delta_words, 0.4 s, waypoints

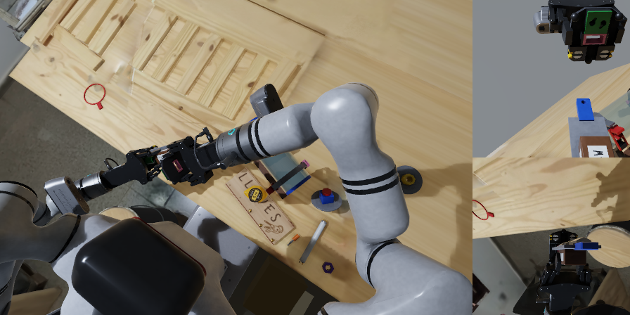R -159 453 79, -80 59 -8, 42 46 -78, 52. L -255 570 117, 91 9 41, 31 50 -81, 30. Camera 763, -10 97 20, 99 10 0

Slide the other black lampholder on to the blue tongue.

R right 0 tipaway 0 close 41 L left 9 down 8 near 13 ccw 2 tipright 3 close 30
